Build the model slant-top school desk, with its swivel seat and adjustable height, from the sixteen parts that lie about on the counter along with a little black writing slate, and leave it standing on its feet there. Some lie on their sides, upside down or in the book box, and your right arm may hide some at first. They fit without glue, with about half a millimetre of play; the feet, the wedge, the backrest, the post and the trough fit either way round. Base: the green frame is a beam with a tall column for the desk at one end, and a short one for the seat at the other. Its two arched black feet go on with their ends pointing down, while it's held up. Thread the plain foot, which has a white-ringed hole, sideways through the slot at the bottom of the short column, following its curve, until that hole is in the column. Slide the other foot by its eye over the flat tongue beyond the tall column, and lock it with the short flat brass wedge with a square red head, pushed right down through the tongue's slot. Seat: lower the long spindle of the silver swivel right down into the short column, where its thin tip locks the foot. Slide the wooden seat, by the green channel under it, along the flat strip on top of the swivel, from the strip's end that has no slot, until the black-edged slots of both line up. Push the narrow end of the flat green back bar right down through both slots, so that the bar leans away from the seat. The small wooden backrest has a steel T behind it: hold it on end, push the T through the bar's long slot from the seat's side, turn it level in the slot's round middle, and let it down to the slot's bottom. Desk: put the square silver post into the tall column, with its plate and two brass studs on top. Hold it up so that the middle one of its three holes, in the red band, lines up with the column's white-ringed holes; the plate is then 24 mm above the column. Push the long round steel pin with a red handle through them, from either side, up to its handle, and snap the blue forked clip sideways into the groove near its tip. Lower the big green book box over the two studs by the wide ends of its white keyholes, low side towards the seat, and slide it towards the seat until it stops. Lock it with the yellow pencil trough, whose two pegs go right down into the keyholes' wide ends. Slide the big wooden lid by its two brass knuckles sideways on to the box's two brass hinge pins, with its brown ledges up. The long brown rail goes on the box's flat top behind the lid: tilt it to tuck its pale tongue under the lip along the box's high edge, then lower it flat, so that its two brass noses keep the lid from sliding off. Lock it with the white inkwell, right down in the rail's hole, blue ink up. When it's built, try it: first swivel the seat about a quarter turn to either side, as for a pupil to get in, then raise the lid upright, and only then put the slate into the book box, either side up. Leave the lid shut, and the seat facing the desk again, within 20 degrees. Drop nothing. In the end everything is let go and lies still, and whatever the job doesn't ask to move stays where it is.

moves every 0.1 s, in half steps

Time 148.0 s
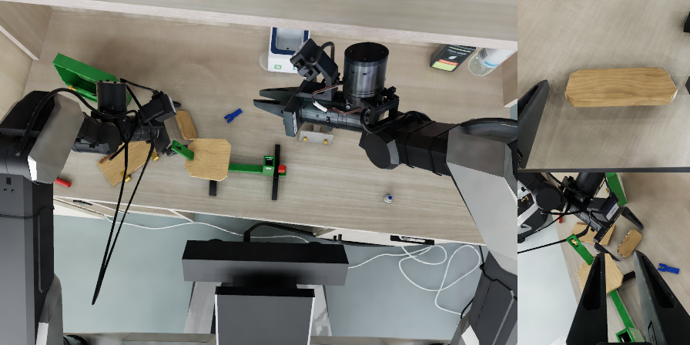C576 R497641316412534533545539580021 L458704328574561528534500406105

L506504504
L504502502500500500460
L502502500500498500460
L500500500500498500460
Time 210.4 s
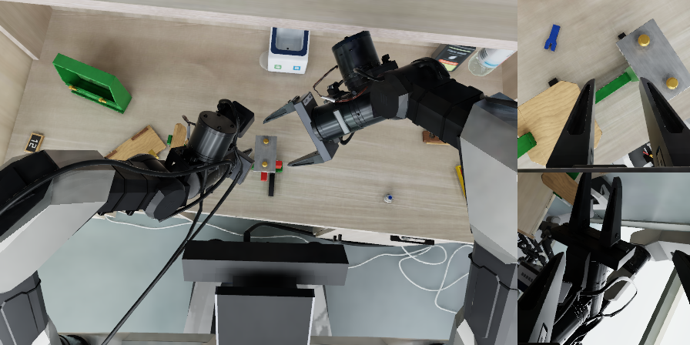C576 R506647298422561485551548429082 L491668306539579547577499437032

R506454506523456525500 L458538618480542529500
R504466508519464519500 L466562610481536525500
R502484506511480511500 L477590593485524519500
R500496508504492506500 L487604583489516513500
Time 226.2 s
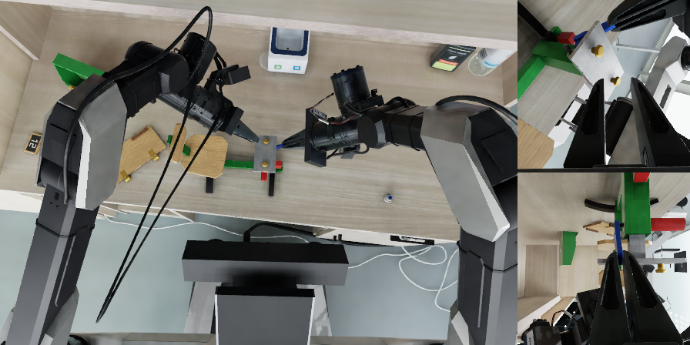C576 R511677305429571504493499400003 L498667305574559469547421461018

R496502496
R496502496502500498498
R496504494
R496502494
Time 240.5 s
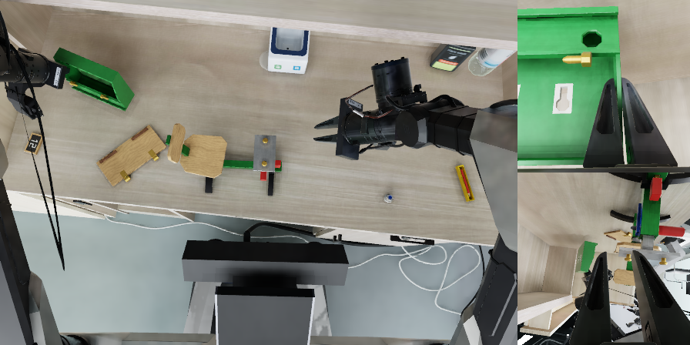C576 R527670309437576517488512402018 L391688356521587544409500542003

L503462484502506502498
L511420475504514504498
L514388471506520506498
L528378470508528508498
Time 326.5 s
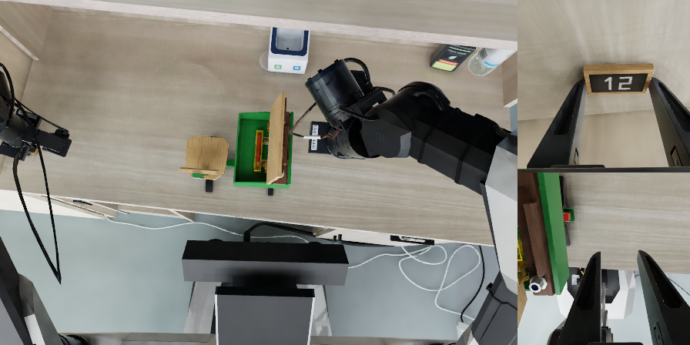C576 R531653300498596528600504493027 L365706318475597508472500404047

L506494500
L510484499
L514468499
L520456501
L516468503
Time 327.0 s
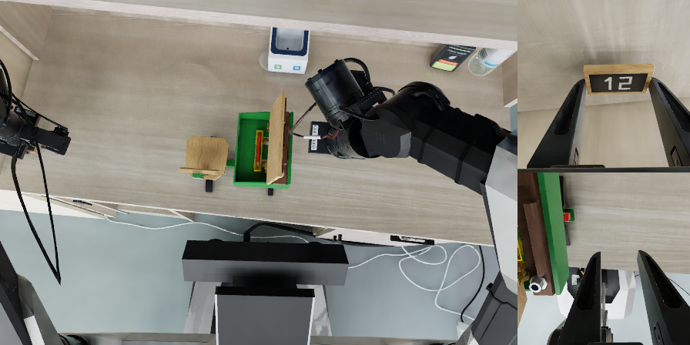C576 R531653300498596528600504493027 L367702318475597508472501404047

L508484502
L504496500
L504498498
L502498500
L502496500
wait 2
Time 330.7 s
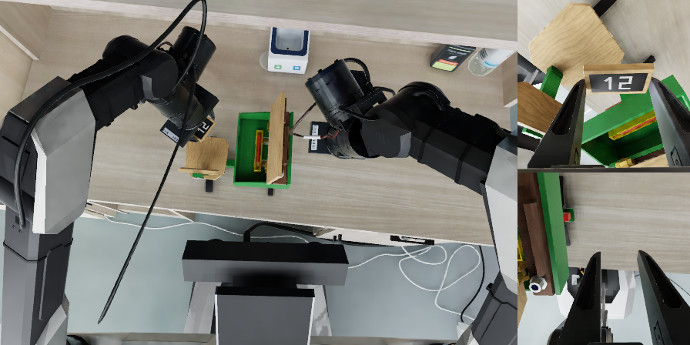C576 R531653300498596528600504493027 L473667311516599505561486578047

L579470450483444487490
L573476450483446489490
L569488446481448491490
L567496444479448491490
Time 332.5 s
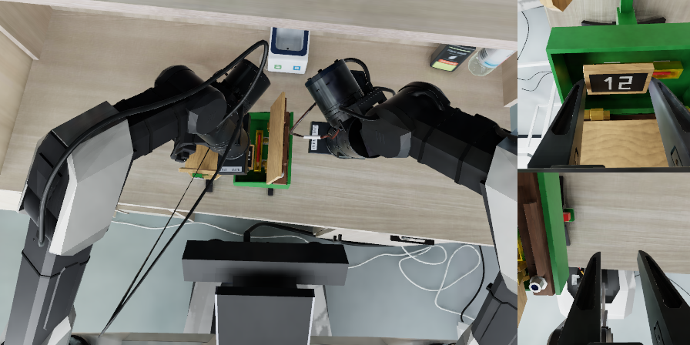C576 R531653300498596528600504493027 L494666296525597498508499600047

hold
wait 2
L498510502
L496518504
L494526500
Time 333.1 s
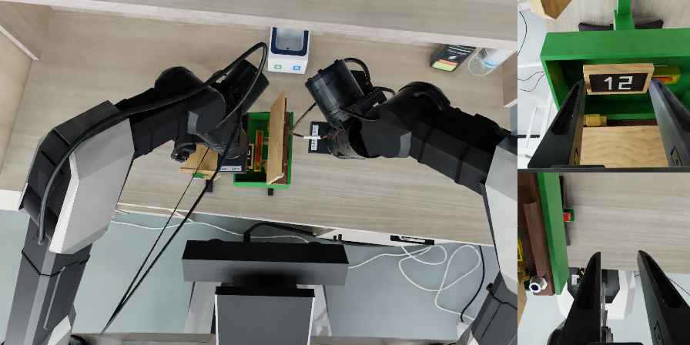C576 R531653300498596528600504493027 L493668297525597499507499600047

L496526498
L498520496496502500490
L500514498
L498510500
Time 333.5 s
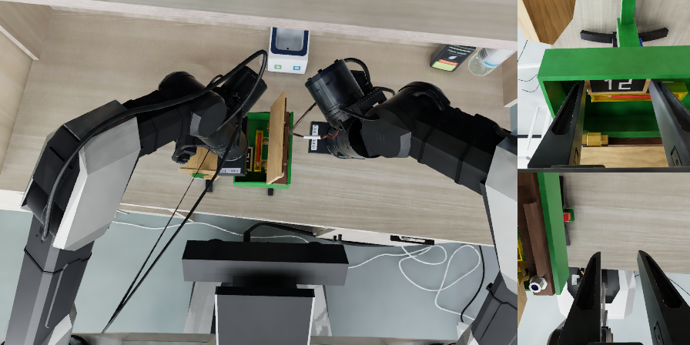C576 R531653300498596528600504493027 L493672297525597497508501600047

L500506498
hold
hold
hold
hold
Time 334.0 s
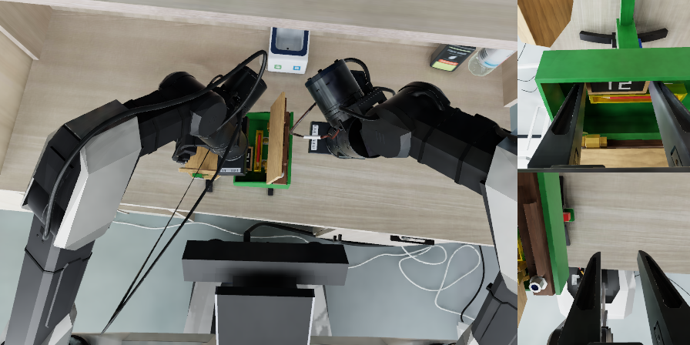C576 R531653300498596528600504493027 L493672297525597498508500600047

L500500498500500500516
L500500498500500500516
L500500500500500500514
hold
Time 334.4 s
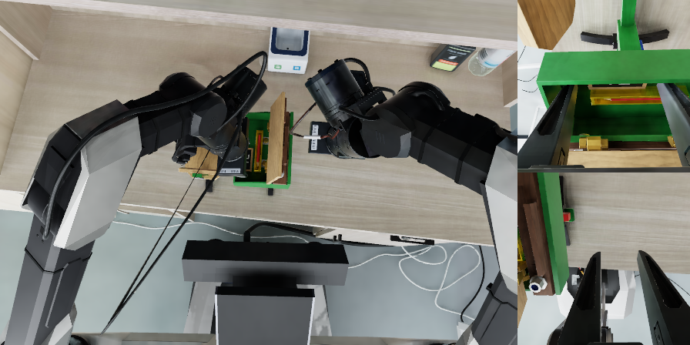C576 R531653300498596528600504493027 L493672297525597497508501600061

hold
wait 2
L496486500
L494472500
L488454501502504498467
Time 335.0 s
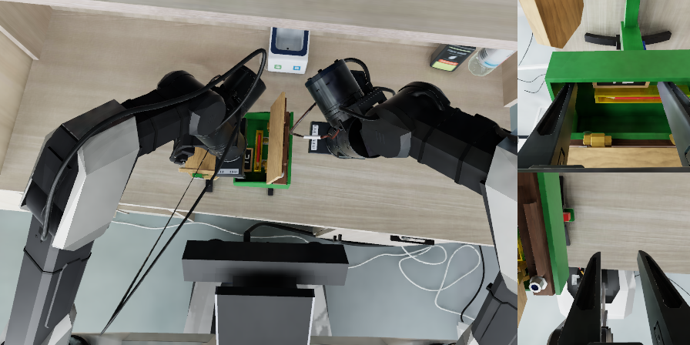C576 R531653300498596528600504493027 L492671296524597496508502600061

L488442503506506498467
L483446491514524493479
L481454479521544489495
L478462469523554487500
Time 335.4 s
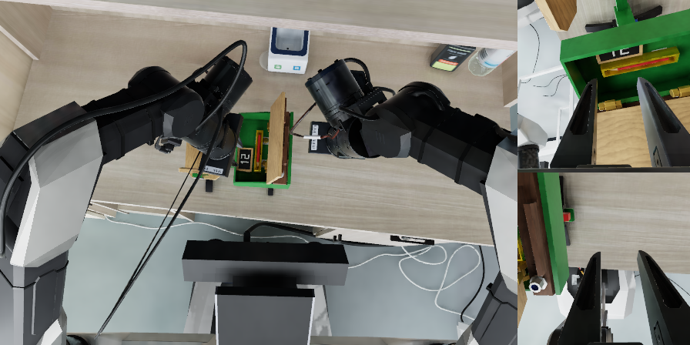C576 R531653300498596528600504493027 L489661295530595501531489594029

L484464469525556487500
L493464476525556487500
L499464482525556485500
L510464495527556484500
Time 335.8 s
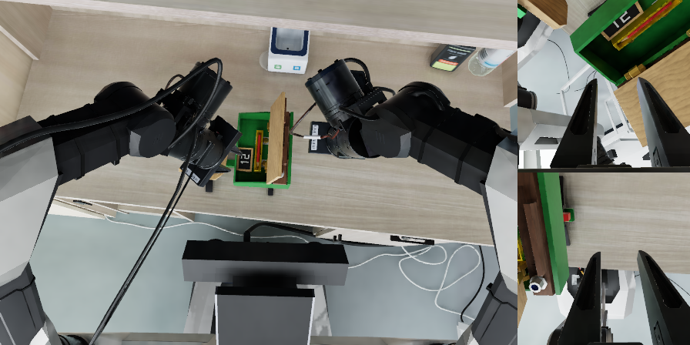C576 R531653300498596528600504493027 L488654291541591504565468569029

L516464503527556486500
L529464516525556487500
L537464526525556485500
L546466538525554485500
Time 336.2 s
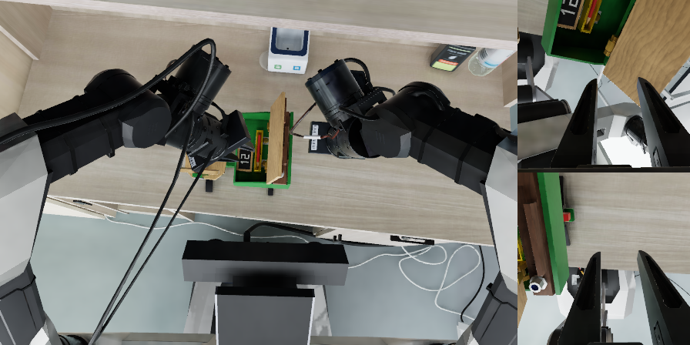C576 R531653300498596528600504493027 L494646293551586501582451529029

L546472542523550487500
L544476540521544489500
L540480536518536491500
L525488525510520495500
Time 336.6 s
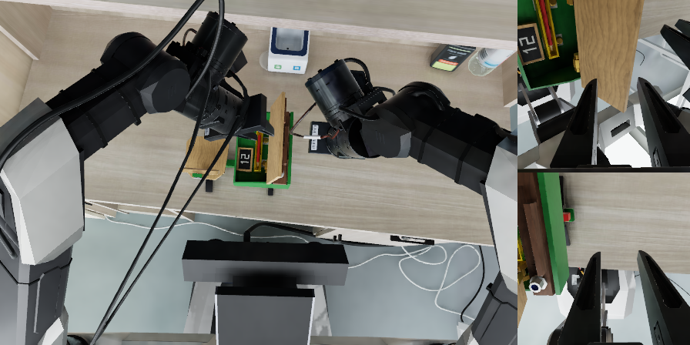C576 R531653300498596528600504493027 L503641299557582496582443497029

L513496517506508498500
L504498506
L502500504
hold
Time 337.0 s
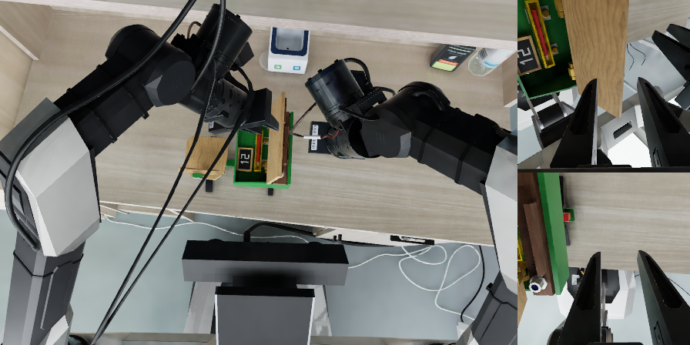C576 R531653300498596528600504493027 L504641301558582496581442494029

hold
hold
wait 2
L508510500
L516520499500502500500
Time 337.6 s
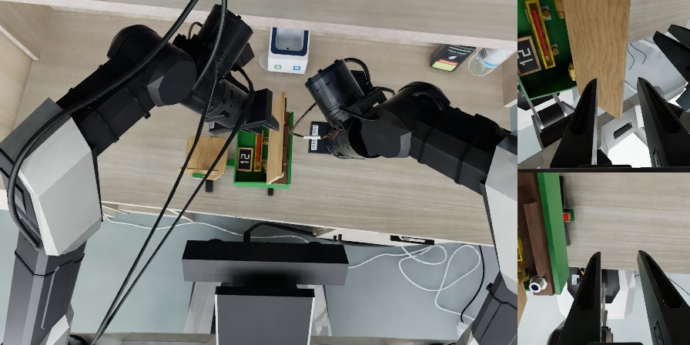C576 R531653300498596528600504493027 L504641301557582496582442494029

L522530499
L528534496
L524530495
L518524495
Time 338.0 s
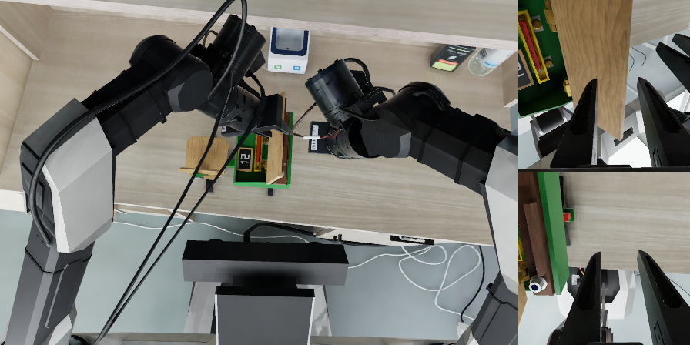C576 R531653300498596528600504493027 L508647301558581496581442493029

L506512496500500498490
L496502498500500494490
L482494499499500486494
L472488504499500478500
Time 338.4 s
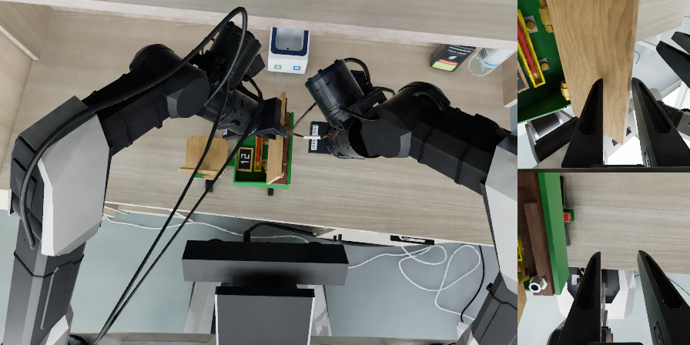C576 R531653300498596528600504493027 L509648300562578495578438493020

L454494505499498486494
L446500505500498494494
L446508503500498498495
L448514505
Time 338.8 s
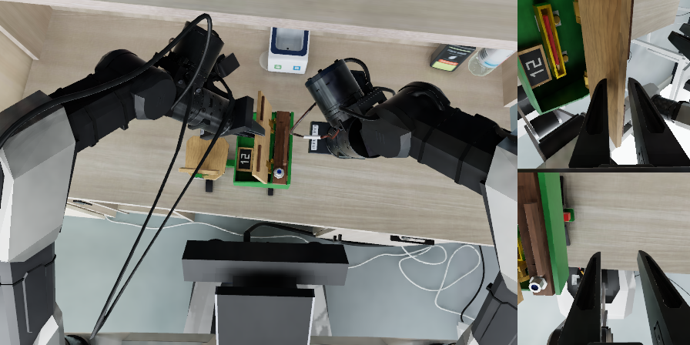C576 R531653300498596528600504493027 L500648301567574494573432493014

L452522505499498486500
L458526504498498472500
L458538502496498460500
L460542502495498452500
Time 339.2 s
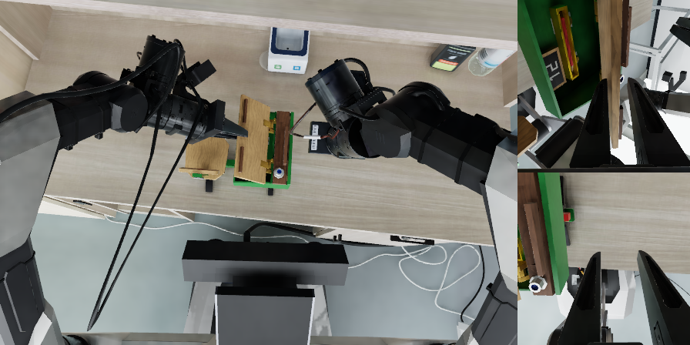C576 R531653300498596528600504493027 L492652302583555493555417494013

L466550500496498466500
L472556500497498482500
L488556497498500492508
L494556498500500498508
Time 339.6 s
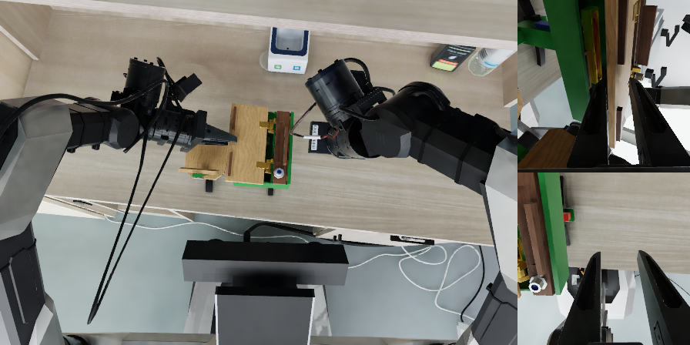C576 R531653300498596528600504493027 L488662303590544493544410495018

L498542498500500500505
L500528498
L502516498
L502510500
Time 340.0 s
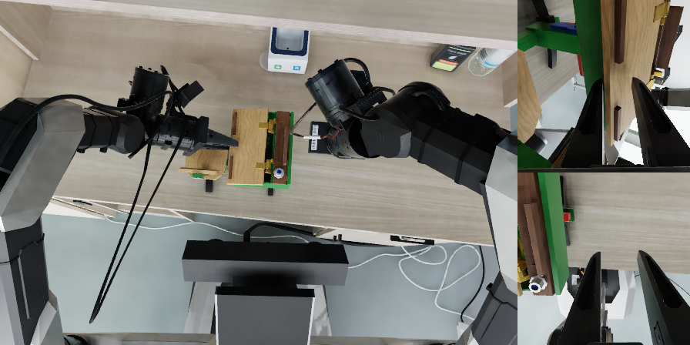C576 R531653300498596528600504493027 L488668303589544493544410495020

L500508500
L500506500
hold
hold
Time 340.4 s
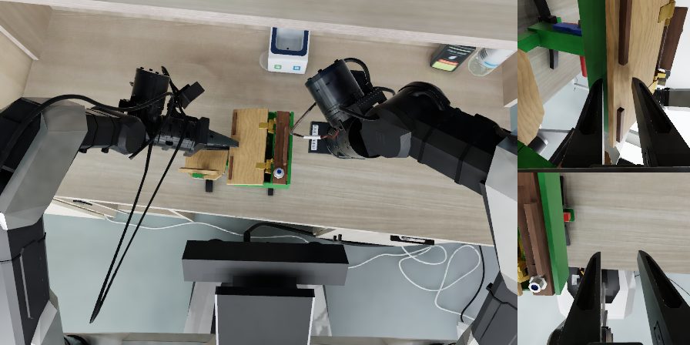C576 R531653300498596528600504493027 L488668303589544493544410495020

hold
hold
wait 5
L488494501
L474488503
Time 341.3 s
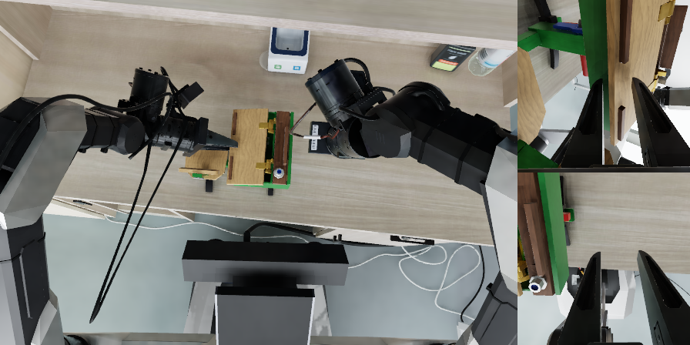C576 R531653300498596528600504493027 L488668302590544493543410495020

L460476504500498506540
L454462505503498510540
L464436492512496531540
L471418484519492551537
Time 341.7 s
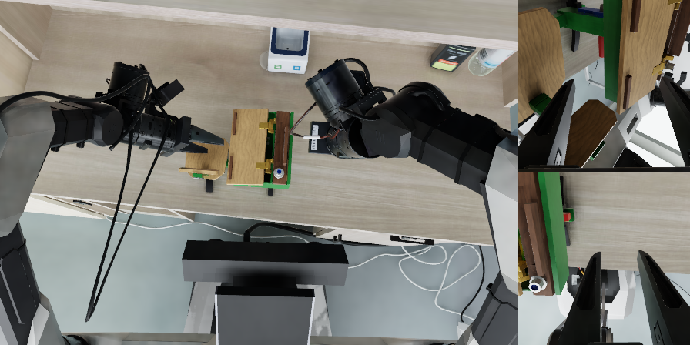C576 R531653300498596528600504493027 L478664301580560497560420496071

L486408471525494557525
L490420466525494559511
L490456461521496559500
L490480461521496557500
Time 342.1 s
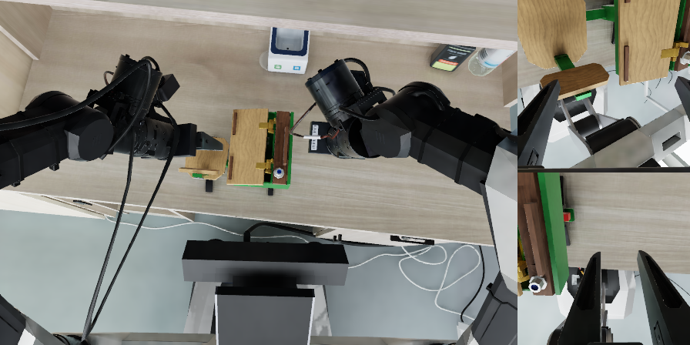C576 R531653300498596528600504493027 L473653296546588513589455489088

L490512461519496559500
L490534461519496559500
L494540464515498547500
L498544466508500538500
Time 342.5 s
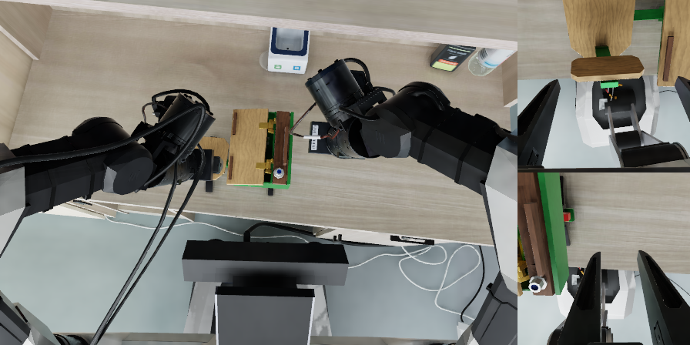C576 R531653300498596528600504493027 L470658291511595528599491490088

L497530480503500522500
L501518486501502510500
L500508494
L502504498
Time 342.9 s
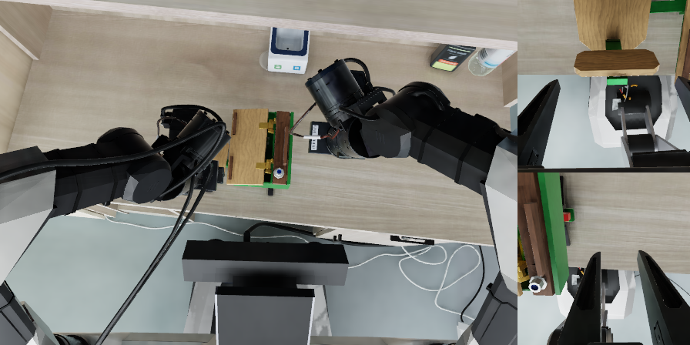C576 R531653300498596528600504493027 L470662289504596528600499490088

hold
hold
hold
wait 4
L498512502
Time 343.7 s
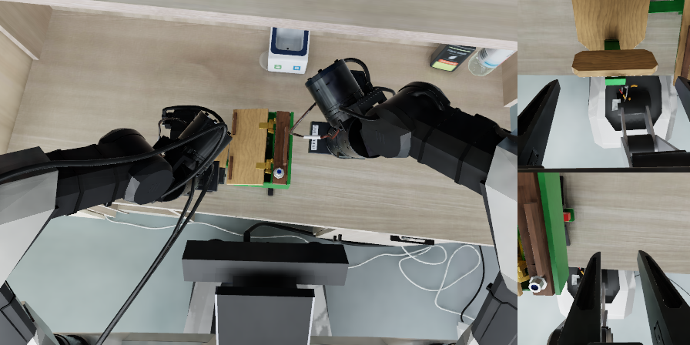C576 R531653300498596528600504493027 L470662289504596528599499490088

L498524504
L498538506
L496544508
L496538508
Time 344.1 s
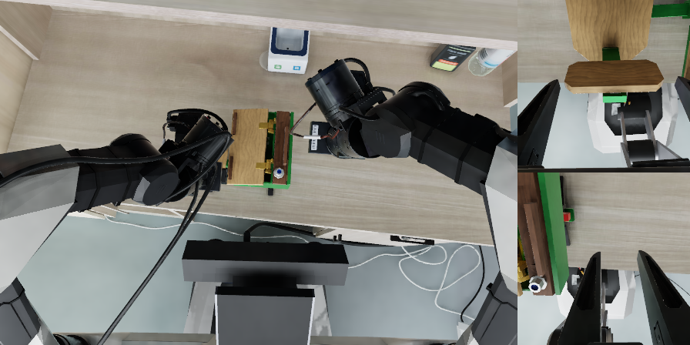C576 R531653300498596528600504493027 L471668290504596529599499490088

L496532508
L498520506
L496514504
L498508504
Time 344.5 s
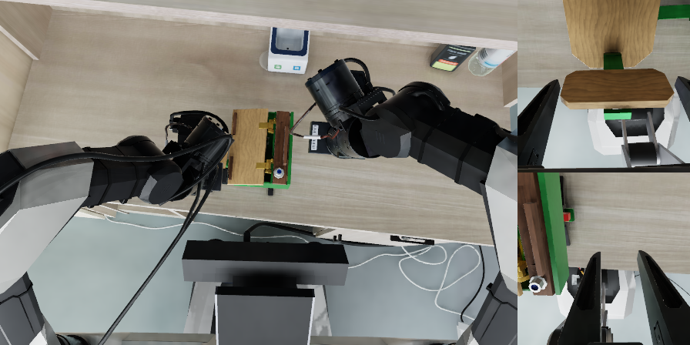C576 R531653300498596528600504493027 L471672291504596529600499490088

L498506504
L498504502500500500460
L498502502500500500460
L498500500500500500460
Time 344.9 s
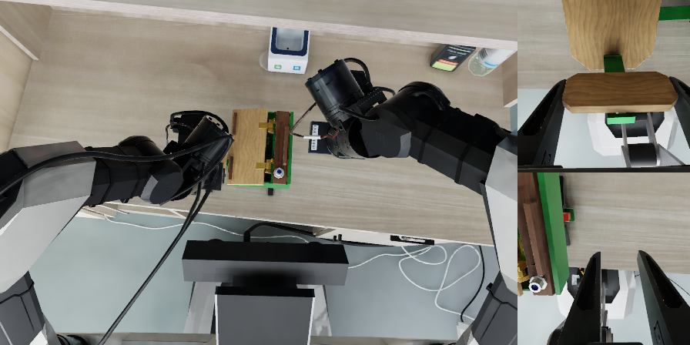C576 R531653300498596528600504493027 L471673291504596529600499490075

L498500502500500500460
L498500502500500500460
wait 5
L492498502500514500490
L486498503500530500490
